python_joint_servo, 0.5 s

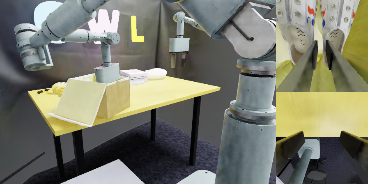R joints 12 50 35 -111 70 108 59, 401 -301 197, -1 1 -100, 1 -100 -1, 88. L joints -16 62 -2 -108 -61 83 -104, 397 215 66, 2 -6 -100, 41 -91 7, 18. Camera -455 654 364, 78 -57 -27, -59 -81 -1
right.servo_j([0.211, 0.869, 0.602, -1.930, 1.223, 1.889, 1.034])
right.gripper.move(0.088)
left.servo_j([-0.282, 1.074, -0.041, -1.879, -1.061, 1.443, -1.807])
left.gripper.move(0.018)

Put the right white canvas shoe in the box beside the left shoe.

right.servo_j([0.212, 0.875, 0.601, -1.931, 1.220, 1.889, 1.036])
left.servo_j([-0.400, 1.080, -0.135, -1.965, -1.203, 1.580, -1.857])
left.gripper.move(0.019)
